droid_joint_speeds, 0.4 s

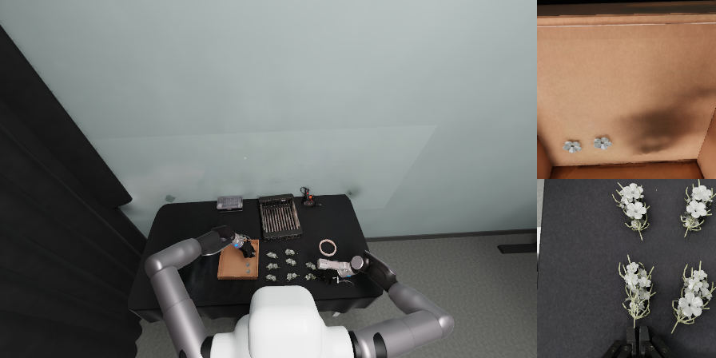R joints 40 70 -74 -92 29 -1 47, 336 -233 15, 7 63 -77, 99 -12 -1, 3. L joints -94 32 128 -76 127 -12 45, 459 106 60, -2 -40 -91, 100 -4 -1, 19. Camera -63 29 1277, 65 -1 -76, -3 -100 -1

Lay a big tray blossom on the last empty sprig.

[0.00, 0.00, 0.00, 0.00, 0.00, 0.00, 0.00, 1.00, -0.04, 0.01, -0.01, -0.05, -0.02, -0.05, 0.01, 0.84]
